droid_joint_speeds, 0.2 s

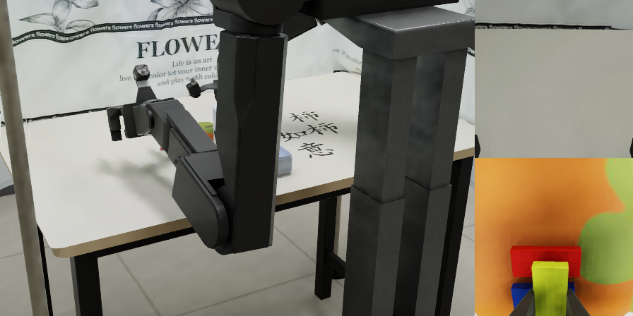R joints -76 9 113 -71 -77 12 60, 446 14 27, 0 3 -100, 99 -16 0, 19. L joints -4 -6 2 106 5 1 -33, 443 245 77, 93 3 -35, 3 -100 -2, 99. Camera -872 683 601, 81 -42 -41, -46 -89 0

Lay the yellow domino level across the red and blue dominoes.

[0.00, -0.01, -0.01, 0.02, -0.01, 0.01, 0.01, 0.85, 0.00, 0.00, 0.00, 0.00, 0.00, 0.00, 0.00, 0.01]
